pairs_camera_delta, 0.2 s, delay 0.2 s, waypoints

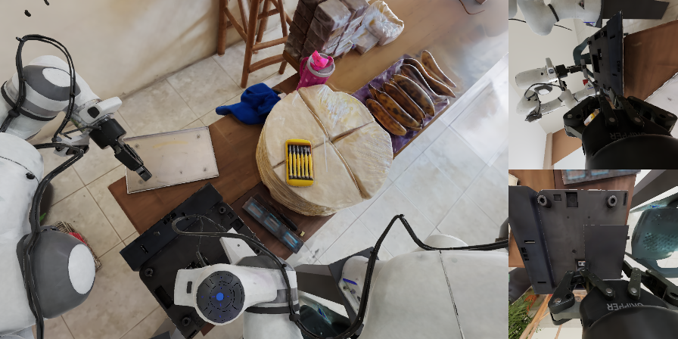R -97 304 671, -15 35 93, 67 72 -16, 78. L -296 16 673, 58 77 26, -29 -10 95, 19. Camera 914, 15 -34 -93

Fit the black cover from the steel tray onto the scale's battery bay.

R: position x=-21 y=+22 z=+31 rotation rx=+0.0 ry=+0.0 rz=-0.2 grip=-13 | L: position x=+3 y=-15 z=+17 rotation rx=+12.5 ry=+4.7 rz=+14.8 grip=+1
